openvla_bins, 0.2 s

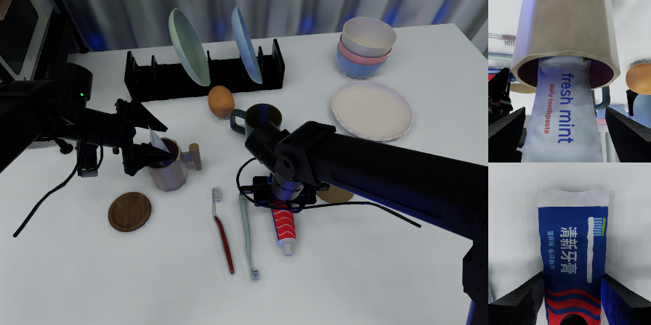R 77 80 645, -2 39 92, 100 -4 4, 46. L -155 -41 584, 74 15 66, -31 -79 53, 70. Camera 598, 0 -54 -84

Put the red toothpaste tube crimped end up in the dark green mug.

128 128 128 128 128 128 3 129 128 127 128 128 128 206
